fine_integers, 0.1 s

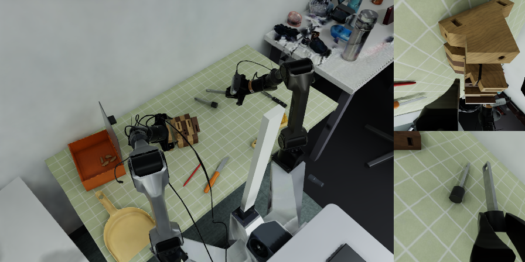R 389 -340 71, 71 29 -65, 61 -71 36, 28. L 345 19 125, 17 -74 -65, 76 -32 57, 86. Camera -321 443 1147, 47 -39 -79, -64 -77 0
38917,-33995,7095,25494,11872,13014,2767,34493,1900,12524,20314,10557,-2595,8648

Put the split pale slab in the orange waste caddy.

38900,-33981,7099,25503,11885,13010,1644,34628,1919,12201,20215,10553,-2610,8734
